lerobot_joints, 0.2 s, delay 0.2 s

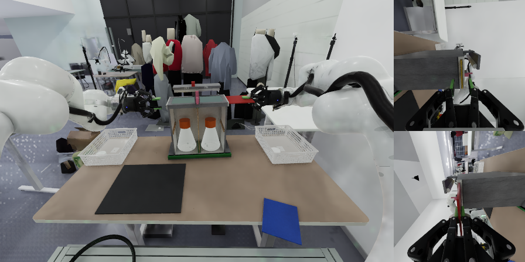R joints 4 39 -21 -76 96 70 -23, 698 -245 292, -5 100 1, 1 1 -100, 5. L joints -17 29 27 -92 -99 80 30, 677 178 289, 4 -100 0, 0 0 100, 36. Camera -102 -43 547, 88 4 -47, 3 -100 -4
{"right_j1.pos": 4.4, "right_j2.pos": 39.0, "right_j3.pos": -20.8, "right_j4.pos": -75.8, "right_j5.pos": 95.8, "right_j6.pos": 70.4, "right_j7.pos": -22.8, "right_grip.pos": 6, "left_j1.pos": -17.4, "left_j2.pos": 29.3, "left_j3.pos": 26.8, "left_j4.pos": -92.1, "left_j5.pos": -99.3, "left_j6.pos": 80.5, "left_j7.pos": 30.0, "left_grip.pos": 44}

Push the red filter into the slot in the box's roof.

{"right_j1.pos": 5.6, "right_j2.pos": 37.3, "right_j3.pos": -20.8, "right_j4.pos": -78.6, "right_j5.pos": 95.9, "right_j6.pos": 72.3, "right_j7.pos": -24.2, "right_grip.pos": 0, "left_j1.pos": -17.7, "left_j2.pos": 29.0, "left_j3.pos": 26.6, "left_j4.pos": -92.4, "left_j5.pos": -99.5, "left_j6.pos": 81.0, "left_j7.pos": 29.9, "left_grip.pos": 45}
